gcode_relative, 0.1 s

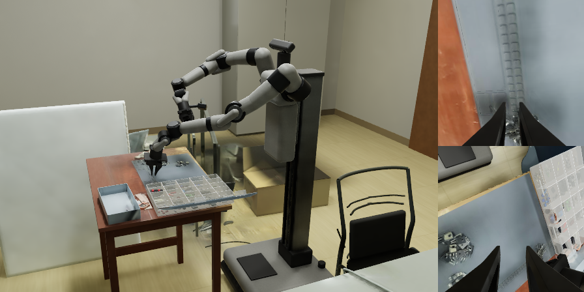R 382 -177 200, -10 56 -82, 36 79 49, 24. L 589 -81 37, 12 -19 -97, -98 10 -14, 13. Camera 911 1702 823, -32 -88 -34, -94 34 0

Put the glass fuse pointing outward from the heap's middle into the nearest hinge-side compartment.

T1 G91 G1 X0.0 Y0.0 Z0.0 A0.0 B0.0 C0.0 S24.3
T2 G91 G1 X-2.1 Y-0.4 Z-2.4 A-0.1 B0.1 C-0.2 S12.2
